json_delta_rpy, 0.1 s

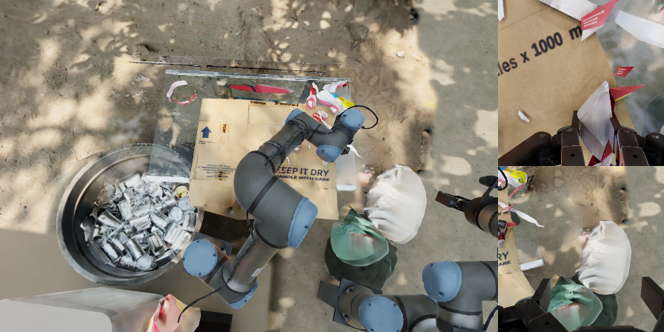R 373 -369 412, 45 -2 -89, 0 -100 2, 87. L 572 -55 34, -1 1 -100, -19 -98 0, 28. Camera 53 148 1246, 28 9 -96, 29 -96 0

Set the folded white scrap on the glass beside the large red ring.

{"left": {"position": {"x": -1.4, "y": 13.2, "z": 11.3}, "grip": 0.00}}
